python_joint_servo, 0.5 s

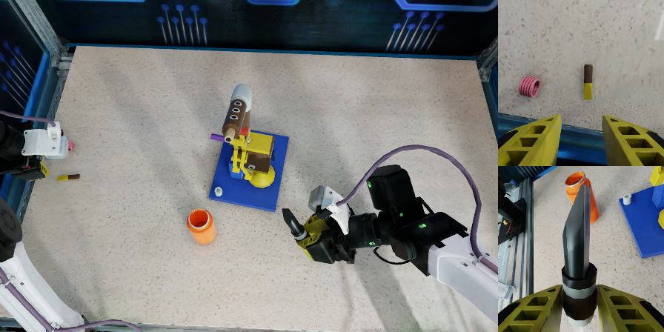R joints 24 79 42 -21 -49 -26, 221 -69 121, 0 83 -56, 90 -24 -35, 28. L joints 30 125 106 -72 13 112, 379 483 75, 8 -20 -98, -99 -15 -5, 35. Camera 34 34 826, 43 1 -90, 4 -100 1
right.servo_j([0.426, 1.379, 0.731, -0.372, -0.848, -0.451])
right.gripper.move(0.028)
left.servo_j([0.529, 2.181, 1.844, -1.258, 0.226, 1.947])
left.gripper.move(0.035)

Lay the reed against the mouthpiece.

right.servo_j([0.424, 1.345, 0.624, -0.039, -0.820, -0.803])
right.gripper.move(0.000)
left.servo_j([0.526, 2.221, 1.826, -1.267, 0.256, 1.967])
left.gripper.move(0.034)
